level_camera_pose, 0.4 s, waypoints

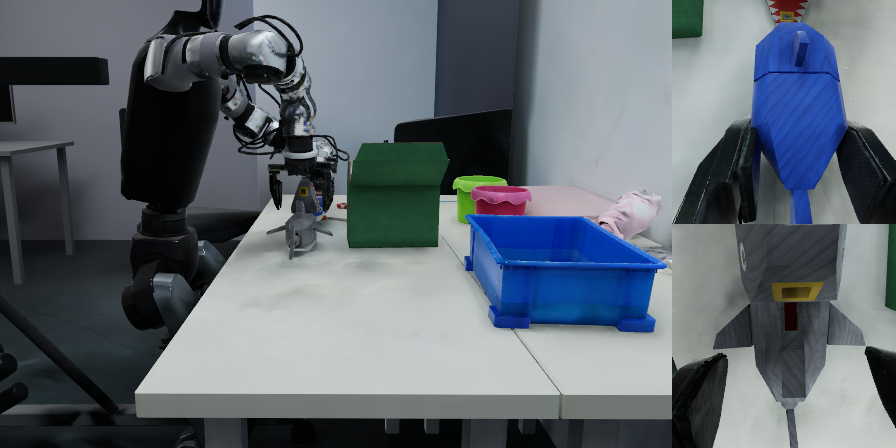R -64 188 1082, 0 99 15, 99 1 -11, 79. L -46 230 1284, -8 59 -81, -100 -1 9, 41. Camera 272, 0 20 98, 100 0 0
R484547521500599515599501489079 L489557571492559419400499509041

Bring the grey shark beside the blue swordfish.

R484545522503591541600501491080 L489557571492559419400499509028
